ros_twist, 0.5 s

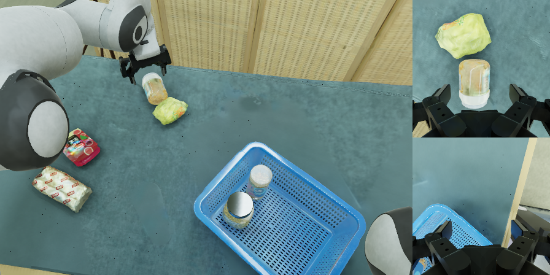R 275 -386 188, 0 0 -100, -98 -20 0, 85. L 729 225 115, 0 0 -100, -51 86 0, 85. Camera 100 -41 857, 51 7 -86, 14 -99 0

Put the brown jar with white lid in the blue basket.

right_twist: {linear: {x: 0.000, y: 0.000, z: 0.000}, angular: {x: 0.00, y: 0.00, z: 0.00}}
right_gripper: {position: 0.085}
left_twist: {linear: {x: 0.012, y: -0.009, z: -0.036}, angular: {x: 0.01, y: 0.01, z: -0.01}}
left_gripper: {position: 0.085}
